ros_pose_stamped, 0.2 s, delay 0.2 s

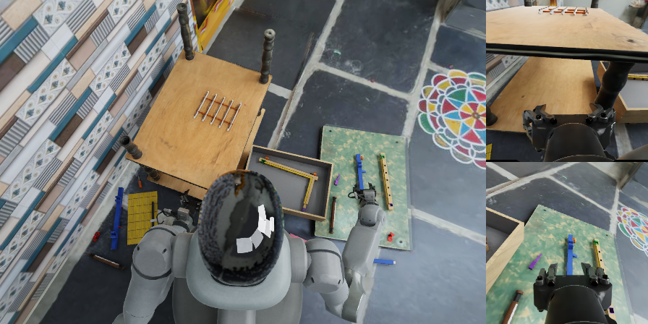R 428 -570 179, 70 -19 -69, 9 -93 34, 53. L 297 212 228, 80 -11 -59, -14 -99 1, 97. Camera -41 0 1533, 36 2 -93, 9 -100 2
right_pose: {position: {x: 0.4282, y: -0.5704, z: 0.1785}, orientation: {x: 0.913, y: 0.108, z: 0.365, w: 0.145}}
right_gripper: {position: 0.0532}
left_pose: {position: {x: 0.2974, y: 0.2115, z: 0.2275}, orientation: {x: 0.891, y: -0.059, z: 0.450, w: 0.034}}
left_gripper: {position: 0.0966}

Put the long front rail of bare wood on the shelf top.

right_pose: {position: {x: 0.4295, y: -0.6217, z: 0.1654}, orientation: {x: 0.919, y: 0.107, z: 0.332, w: 0.185}}
right_gripper: {position: 0.0528}
